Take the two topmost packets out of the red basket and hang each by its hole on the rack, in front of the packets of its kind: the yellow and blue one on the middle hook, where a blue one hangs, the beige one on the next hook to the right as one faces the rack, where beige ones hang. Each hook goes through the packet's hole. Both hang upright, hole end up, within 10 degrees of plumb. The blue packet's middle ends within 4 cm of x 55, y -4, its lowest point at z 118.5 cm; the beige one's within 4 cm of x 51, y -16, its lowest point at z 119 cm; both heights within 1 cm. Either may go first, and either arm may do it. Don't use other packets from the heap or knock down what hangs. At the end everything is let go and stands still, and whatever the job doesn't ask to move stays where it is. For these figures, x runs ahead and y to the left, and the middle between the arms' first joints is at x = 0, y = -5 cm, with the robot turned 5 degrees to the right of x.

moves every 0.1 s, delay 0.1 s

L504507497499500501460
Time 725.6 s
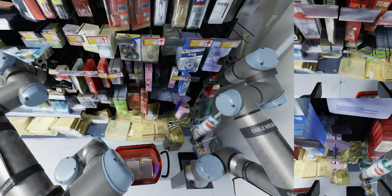C551 R598625371499588547600501501088 L388627366501588547600497504087

L508515494499499501460
L519535487497499503460
L529553480496498504490
L540574472495497506463
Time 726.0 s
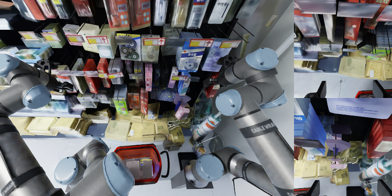C551 R598625371499588547600501501088 L390631364499589546600498505067

L548589467494497507479
L554599462493497507491
L557605460493496508491
L558608459493496508500
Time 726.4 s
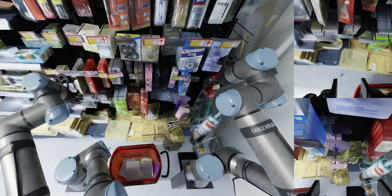C551 R598625371499588547600501501088 L401651358494591541600503507039

L559609458493496509500
L559609457493496509500
L559609457493496509500
L559610456492496509500
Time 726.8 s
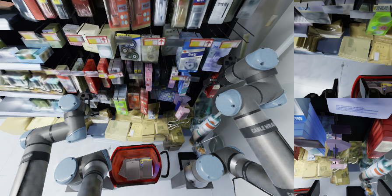C551 R598625371499588547600501501088 L416677348487593534599511510038

L559610456492496509500
L559610455492496509500
L559609455493497509500
L559609454493497509500
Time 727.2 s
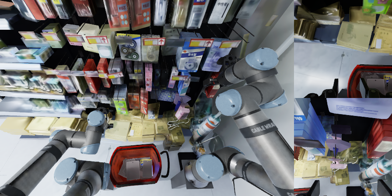C551 R598625371499588547600501501088 L431703339479594527598518512038

L559609454493497509500
L559610454493496509500
L558611454493496509500
L558611455493496509500
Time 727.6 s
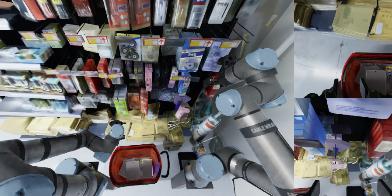C551 R598625371499588547600501501088 L446730330472594520596525513038

L559611456493496509500
L559612456492496509500
L559612456492496509500
L559613456492496508500
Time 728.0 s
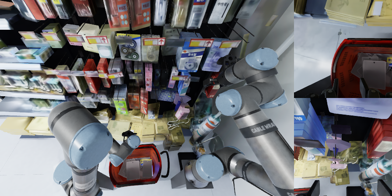C551 R598625371499588547600501501088 L461756320465593513593533514038

L559613456492496508500
L555613458492497508500
L552613460493497508500
L544613466493497508500
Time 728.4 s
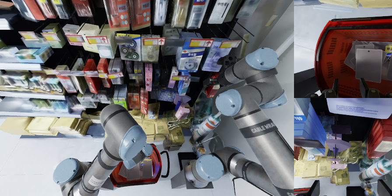C551 R598625371499588547600501501088 L475782311459591505590540515038

L536613472493497508500
L528614479493497508500
L521615484494497507500
L516609488494497507500
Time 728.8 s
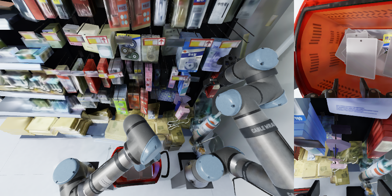C551 R598625371499588547600501501088 L485809304453588498587547514038

L512603491495497506500
L509584493496497505500
L506566495497498504500
L504543496498499502500
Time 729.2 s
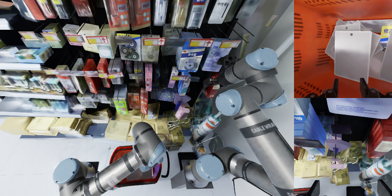C551 R598625371499588547600501501088 L489834302449586493585552514038

L502526497
L501514498
L500507499
L500504499
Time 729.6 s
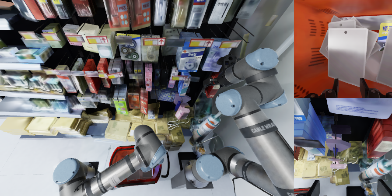C551 R598625371499588547600501501088 L490842302448585492584553514038

hold
hold
hold
hold
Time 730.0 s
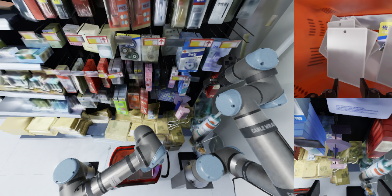C551 R598625371499588547600501501088 L490843301448585492584553514038

hold
L500504499500500501482
L500510498499501502482
L501526494499502505482
L501541490499503508490
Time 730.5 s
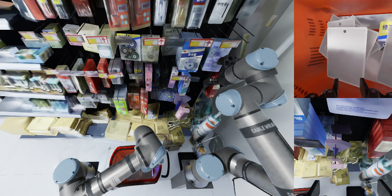C551 R598625371499588547600501501088 L490844301447585492583553513032

L501553487499504510493
L501560485499505511500
L501553486499504510500
L501545489500503508500
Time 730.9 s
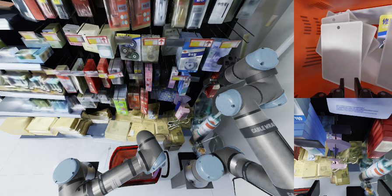C551 R598625371499588547600501501088 L490855298441580492580560510020

L500530492500502505500
L500518496500501503500
L500510498
L500505499
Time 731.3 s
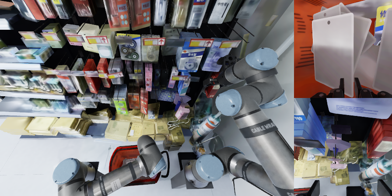C551 R598625371499588547600501501088 L491863296437577493577564508020

L500502500
hold
hold
hold
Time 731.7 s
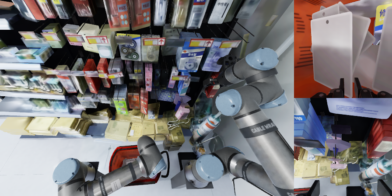C551 R598625371499588547600501501088 L491864296436577493576564508020

hold
L497508512
L493516523
L489521530
L486523533500501500500
L483518526500501501500
L481512517500501503500
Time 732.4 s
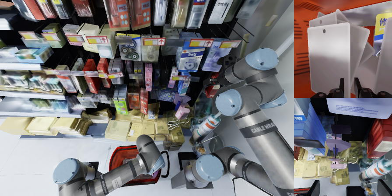C551 R598625371499588547600501501088 L488869302436577493576564508020

L478506509500501505500
L475503504500500507500
L472501501499500508500
L470500499499500509500
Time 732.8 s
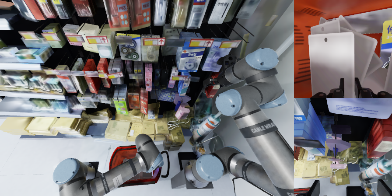C551 R598625371499588547600501501088 L483871305433574494574567507020

L469499499499500509500
L469499498499500509500
L468499498500500509500
L468499498500500508500
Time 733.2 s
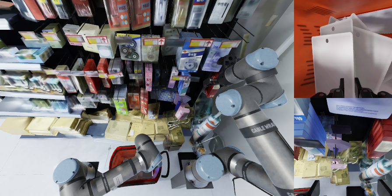C551 R598625371499588547600501501088 L476871304428569493569572506020

L468499498500500508500
L468499498499500508500
L475499489499498506500
L483499481499496505500
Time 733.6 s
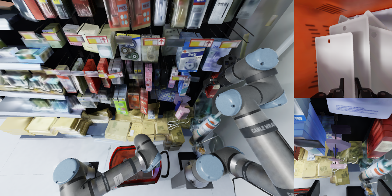C551 R598625371499588547600501501088 L468871303424564493564577506020

L490499470500494503500
L495499462500493502500
L496499463500493502500
L494499465499494502500
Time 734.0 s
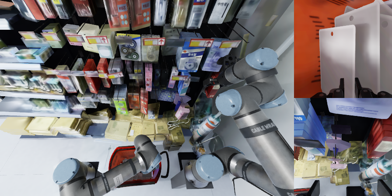C551 R598625371499588547600501501088 L466870298422562490561579509020

L493499475499495502500
L491499482499497502500
L492499489
L494499493
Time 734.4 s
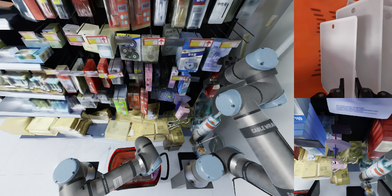C551 R598625371499588547600501501088 L465870291422561486560579511020

L495499495
L497499497
L499499498
hold
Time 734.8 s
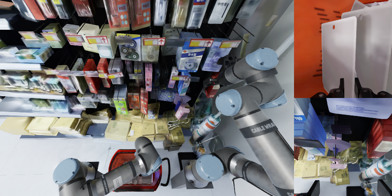C551 R598625371499588547600501501088 L464870290421560486559580511020

hold
hold
hold
hold
